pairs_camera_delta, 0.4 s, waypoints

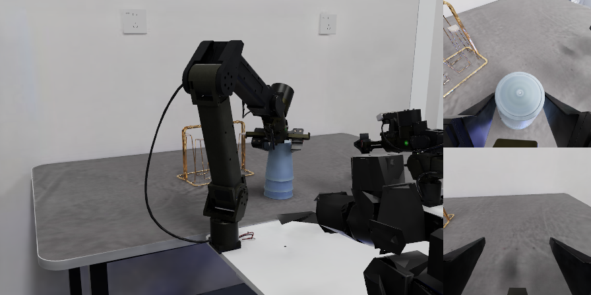R 467 -12 1405, -37 2 93, 93 -5 37, 94. L 166 5 1267, 22 45 87, 96 6 -27, 64. Camera 449, 0 -97 -24

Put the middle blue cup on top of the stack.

R: position x=+0 y=+0 z=+0 | L: position x=-1 y=+14 z=+4 rotation rx=+0.2 ry=-0.7 rz=-0.3 grip=-14
